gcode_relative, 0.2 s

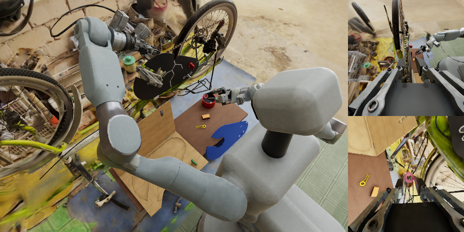R 455 -259 405, 79 38 -48, 58 -22 79, 27. L 569 -7 814, -2 -76 -65, -100 2 0, 26. Camera -18 423 1436, 41 -36 -84, -67 -74 0

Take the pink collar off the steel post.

T1 G91 G1 X0.4 Y-1.2 Z-26.0 A1.8 B6.6 C-1.7 S0.4
T2 G91 G1 X0.0 Y0.0 Z0.0 A0.0 B0.0 C0.0 S26.0
